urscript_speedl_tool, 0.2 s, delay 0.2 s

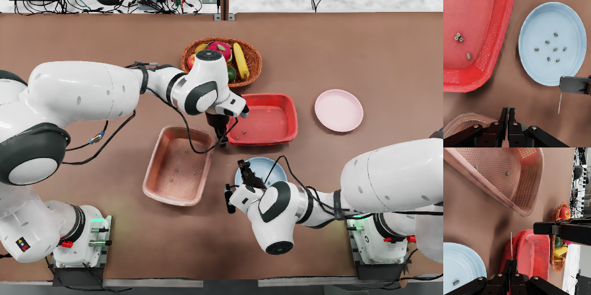R 66 913 278, -22 58 79, -16 -82 55, 4. L 1 916 357, 11 93 -34, 26 -36 -90, 5. Camera 1049, 0 94 35, 100 0 0

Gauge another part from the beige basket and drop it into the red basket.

speedl(in_tool([0.000, 0.000, 0.000, 0.00, 0.00, 0.00]), a=5) # right
rq_move(255) # right
speedl(in_tool([0.120, -0.070, -0.006, 0.22, 0.00, -0.01]), a=5) # left
rq_move(255) # left
